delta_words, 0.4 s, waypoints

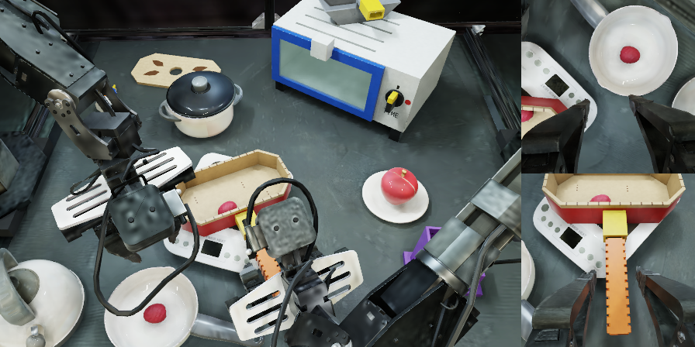R -2 503 265, -33 57 75, 91 -1 41, 39. L -144 470 271, 14 97 -21, -83 0 -55, 38. Camera 559, -2 77 63, 100 2 0

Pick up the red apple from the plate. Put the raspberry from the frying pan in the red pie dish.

R right 1 near 3 tipaway 0 open 1 L left 7 down 23 near 43 cw 3
